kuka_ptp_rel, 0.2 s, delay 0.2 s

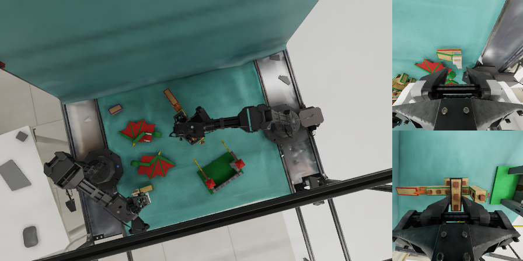R joints -7 34 -28 -7 98 154, 81 -8 148, 9 -24 -97, -95 -32 0, 31. L joints -56 -10 40 8 73 27, -166 322 114, 26 2 -97, -8 100 0, 49. Camera -94 22 1495, 12 -4 -99, -24 -97 1

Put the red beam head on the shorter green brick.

R: PTP_REL {A1 0.04, A2 0.12, A3 0.50, A4 0.11, A5 -0.51, A6 0.16}
R: GRIP(0.0)
L: GRIP(49.8)
